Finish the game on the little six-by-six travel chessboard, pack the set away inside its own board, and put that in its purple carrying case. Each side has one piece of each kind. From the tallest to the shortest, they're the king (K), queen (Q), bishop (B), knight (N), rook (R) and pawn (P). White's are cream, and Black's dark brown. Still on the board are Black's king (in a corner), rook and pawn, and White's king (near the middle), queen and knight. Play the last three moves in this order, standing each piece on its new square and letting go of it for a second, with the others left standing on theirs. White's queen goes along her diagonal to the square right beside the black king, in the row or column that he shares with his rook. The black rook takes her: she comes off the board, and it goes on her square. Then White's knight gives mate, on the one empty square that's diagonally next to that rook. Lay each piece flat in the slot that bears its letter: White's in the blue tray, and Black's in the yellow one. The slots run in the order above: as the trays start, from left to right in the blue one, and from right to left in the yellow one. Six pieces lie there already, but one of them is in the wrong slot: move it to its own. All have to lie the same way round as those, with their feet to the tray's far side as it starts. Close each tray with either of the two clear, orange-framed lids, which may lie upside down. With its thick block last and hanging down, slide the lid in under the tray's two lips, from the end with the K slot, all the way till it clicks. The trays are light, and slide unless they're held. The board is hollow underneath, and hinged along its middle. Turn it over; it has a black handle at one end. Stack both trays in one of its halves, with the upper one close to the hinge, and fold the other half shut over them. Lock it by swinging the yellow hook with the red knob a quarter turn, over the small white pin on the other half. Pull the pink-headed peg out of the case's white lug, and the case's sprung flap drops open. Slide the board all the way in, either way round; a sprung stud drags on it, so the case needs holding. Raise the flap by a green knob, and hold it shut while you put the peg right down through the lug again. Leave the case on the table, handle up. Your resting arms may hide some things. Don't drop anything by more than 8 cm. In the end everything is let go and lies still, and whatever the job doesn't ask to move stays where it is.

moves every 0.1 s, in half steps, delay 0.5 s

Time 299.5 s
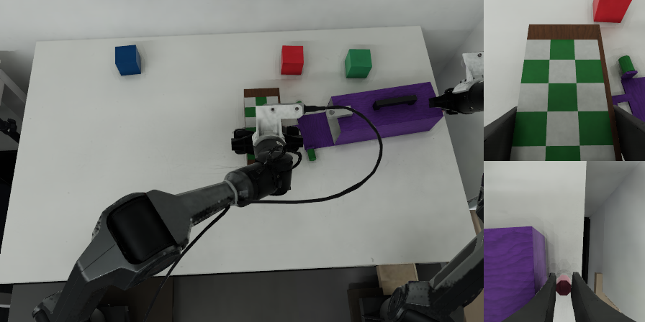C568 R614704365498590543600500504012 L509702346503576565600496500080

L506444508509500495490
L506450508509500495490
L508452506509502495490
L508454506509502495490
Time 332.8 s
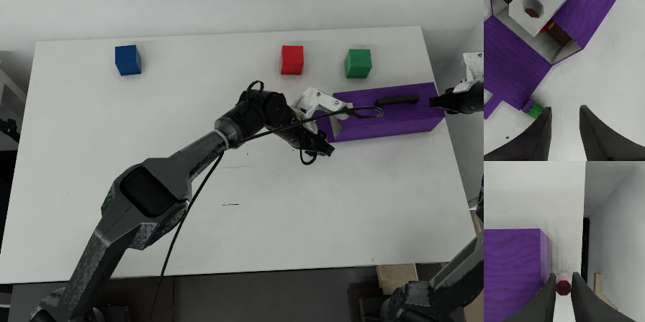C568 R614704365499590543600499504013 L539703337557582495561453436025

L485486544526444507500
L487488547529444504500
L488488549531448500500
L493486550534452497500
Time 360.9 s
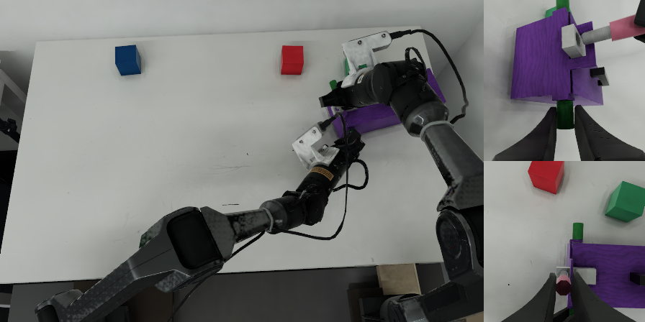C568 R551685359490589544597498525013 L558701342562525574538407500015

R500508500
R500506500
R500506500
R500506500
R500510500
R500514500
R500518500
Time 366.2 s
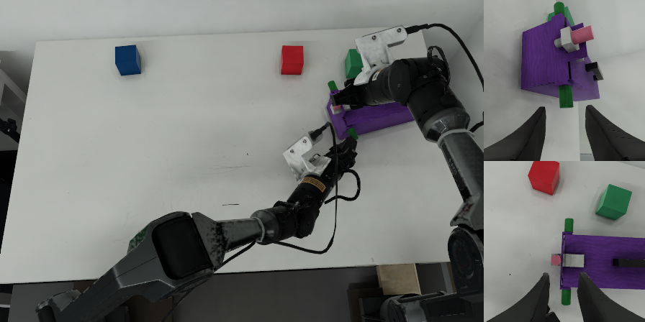C568 R554677356490588546597498525025 L553699335562526574538407501036

R500504500 L495504481
R500504500 L498506486
R500504500 L499510490
R500504500 L498510491
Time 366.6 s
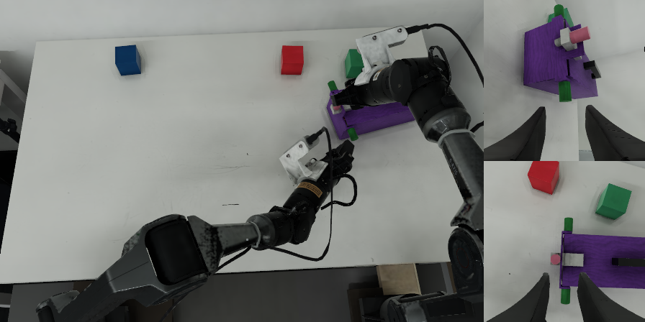C568 R554677356490588546597498525025 L551698333562526574537407501036

R500504500 L498512491
R500504500 L499508493
L501504494
L500504497
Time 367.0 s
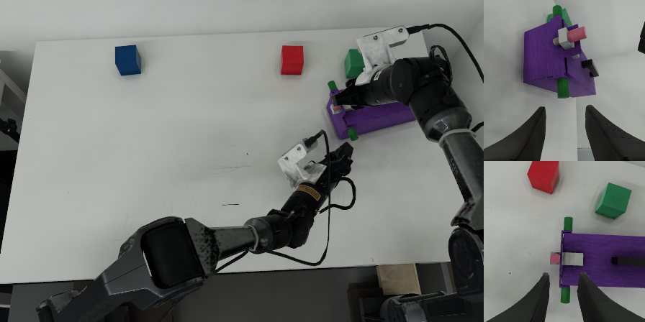C568 R554677356490589545597498525025 L550697331562525574537407500036

hold
hold
hold
hold
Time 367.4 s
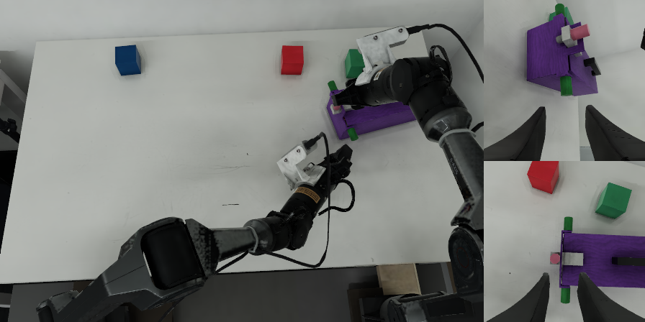C568 R554677356490589545597498525025 L550698330562526574538408500036

hold
hold
hold
hold
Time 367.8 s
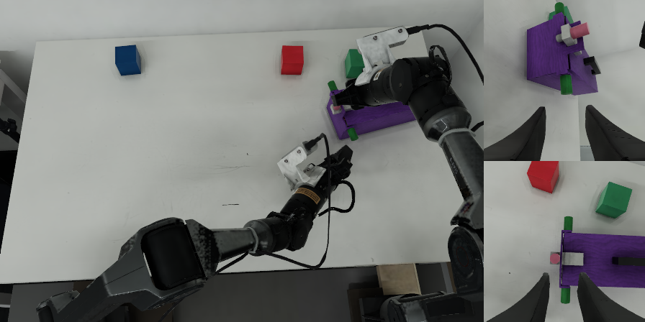C568 R554677356490589545597498525025 L550698330563526574538408500036

hold
hold
hold
hold
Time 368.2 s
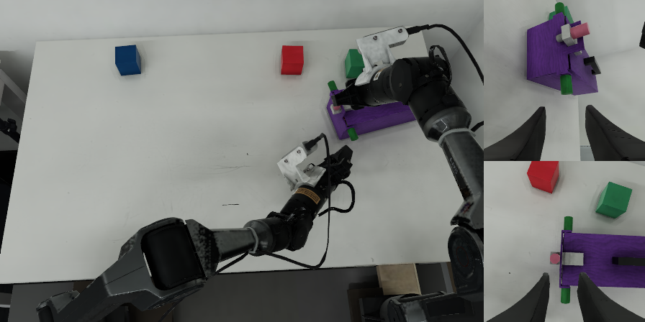C568 R554677356490589545597498525025 L550698330562526574538408500036

hold
hold
hold
hold
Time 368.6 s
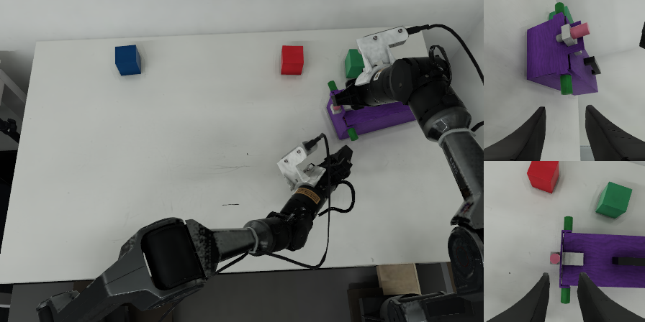C568 R554677356490589545597498525025 L550698330562526574538408500036

done
